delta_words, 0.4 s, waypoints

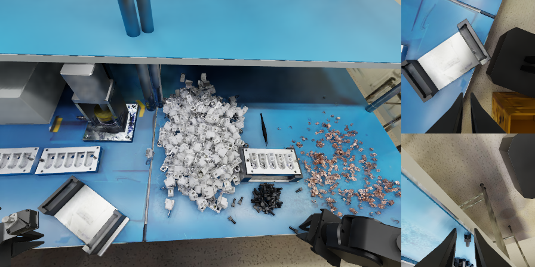R 318 540 22, -17 98 12, -53 1 -85, 22. L -273 420 1, 31 94 14, 41 0 -91, 9. Camera 553, 7 86 51, 100 -8 0

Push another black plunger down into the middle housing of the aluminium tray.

R left 8 up 3 away 2 tipleft 1 L right 0 tipaway 0
